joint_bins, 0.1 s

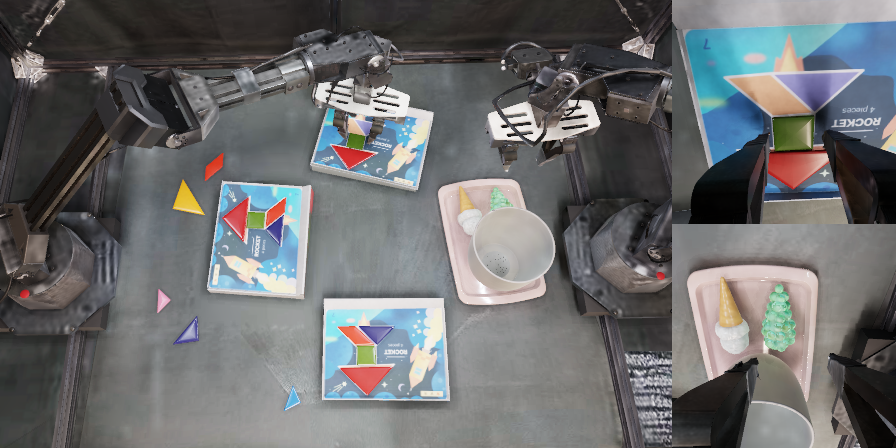R joints -34 -21 40 0 71 50, 127 -281 143, -2 -2 -100, 9 -100 2, 45. L joints 27 50 -40 0 81 -51, 238 -33 42, -1 2 -100, -24 -97 -1, 36. Camera -279 25 918, 37 -1 -93, -3 -100 0

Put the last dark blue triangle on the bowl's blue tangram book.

128 128 128 128 128 128 187 127 123 131 128 131 128 146
